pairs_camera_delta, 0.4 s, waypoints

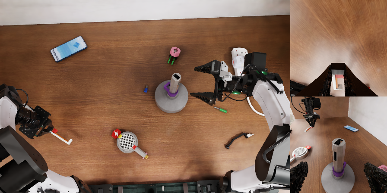R 170 -50 769, -94 -10 32, 22 -92 34, 88. L -360 120 863, 21 39 90, 53 -82 23, 21. Camera 906, -1 -35 -94

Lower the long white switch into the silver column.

R: position x=+0 y=-1 z=-1 rotation rx=-0.1 ry=+0.0 rz=+0.0 grip=-1 | L: position x=+116 y=-64 z=-67 rotation rx=+25.4 ry=+4.3 rz=+19.6 grip=-13
